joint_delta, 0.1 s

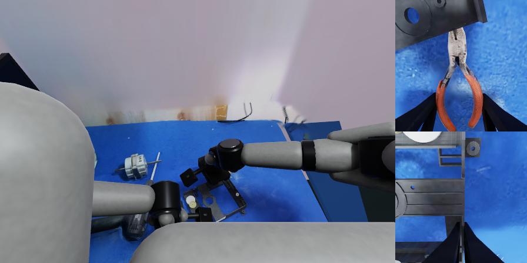R joints -42 22 -81 -97 -30 44 -63, 404 10 28, 0 0 -100, 89 45 0, 4. L joints -35 52 -89 -122 14 66 -8, 246 130 12, 0 0 -100, -99 -13 0, 46. Torso joints 638. Base. Camera 62 61 643, 69 0 -73, 0 -100 0

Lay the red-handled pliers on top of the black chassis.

R499501500498501504499496 L499504499496500500500454 B500500500
